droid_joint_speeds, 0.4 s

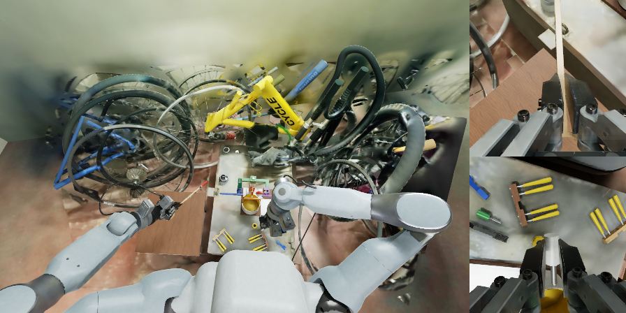R joints -114 -52 77 127 6 33 -46, 241 -72 177, -22 20 -95, -23 94 25, 13. L joints 46 39 24 -130 -80 -2 21, 328 309 197, 49 -44 -76, -67 -74 -1, 6. Camera 79 34 1187, 46 3 -89, 5 -100 -1

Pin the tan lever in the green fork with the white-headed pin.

[0.04, 0.07, 0.07, -0.08, 0.10, -0.01, 0.08, 1.00, 0.01, 0.05, -0.49, 0.03, -0.12, 0.32, 0.23, 1.00]
